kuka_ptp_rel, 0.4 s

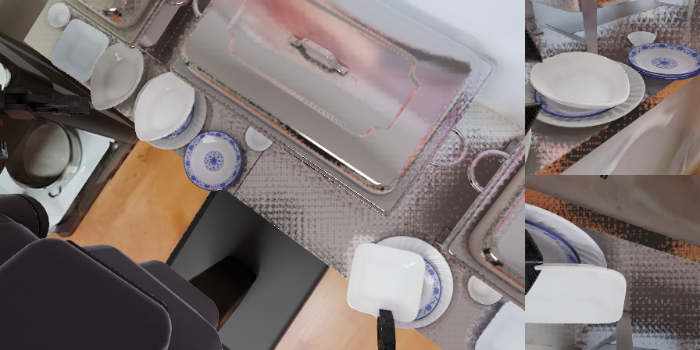R joints 36 -109 62 -127 22 22 -60, 158 -361 69, 70 43 -57, 51 24 82, 3. L joints 76 53 61 -89 -85 -68 47, 143 478 130, 53 -65 -54, -37 40 -84, 37. Camera 299 -114 862, -6 18 -98, 57 -80 -18

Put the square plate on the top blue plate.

R: PTP_REL {A1 0.16, A2 1.46, A3 -1.83, A4 10.29, A5 -0.82, A6 -9.80, A7 -1.83}
R: GRIP(0.0)
L: GRIP(37.9)
